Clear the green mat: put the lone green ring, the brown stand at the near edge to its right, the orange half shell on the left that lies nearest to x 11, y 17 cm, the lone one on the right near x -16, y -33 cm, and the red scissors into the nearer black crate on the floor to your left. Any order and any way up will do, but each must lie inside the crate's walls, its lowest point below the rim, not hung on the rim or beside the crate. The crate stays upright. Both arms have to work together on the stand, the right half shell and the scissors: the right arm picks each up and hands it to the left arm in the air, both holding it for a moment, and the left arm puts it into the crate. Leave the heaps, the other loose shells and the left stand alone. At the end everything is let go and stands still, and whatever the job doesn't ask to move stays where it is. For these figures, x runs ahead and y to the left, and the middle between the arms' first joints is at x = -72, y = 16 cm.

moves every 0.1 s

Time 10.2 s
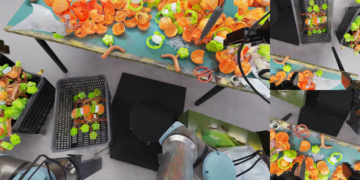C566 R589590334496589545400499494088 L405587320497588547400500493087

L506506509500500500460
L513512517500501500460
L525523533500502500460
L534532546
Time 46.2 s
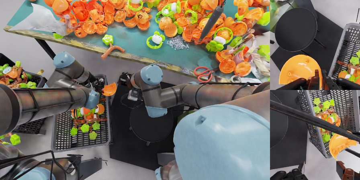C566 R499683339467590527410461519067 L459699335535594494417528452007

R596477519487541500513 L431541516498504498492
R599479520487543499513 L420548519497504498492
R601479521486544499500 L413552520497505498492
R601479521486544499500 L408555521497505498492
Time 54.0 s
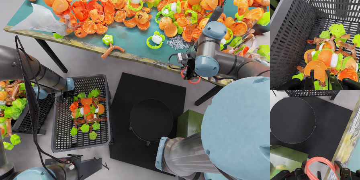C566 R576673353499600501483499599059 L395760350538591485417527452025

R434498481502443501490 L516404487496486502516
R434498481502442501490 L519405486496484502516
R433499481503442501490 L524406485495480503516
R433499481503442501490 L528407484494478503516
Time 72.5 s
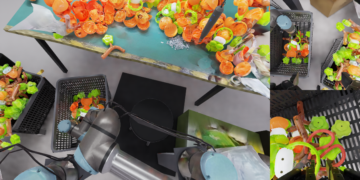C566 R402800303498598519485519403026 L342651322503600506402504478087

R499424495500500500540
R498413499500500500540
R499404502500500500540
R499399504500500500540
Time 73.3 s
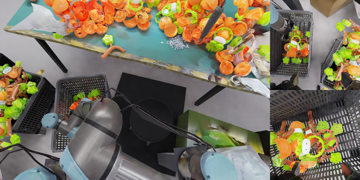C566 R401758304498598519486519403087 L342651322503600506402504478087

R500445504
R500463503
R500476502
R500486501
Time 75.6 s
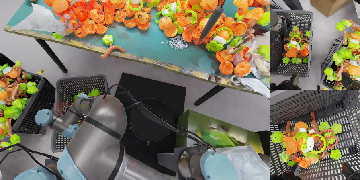C566 R401747305498598519486519403087 L342651322503600506402504478087

done
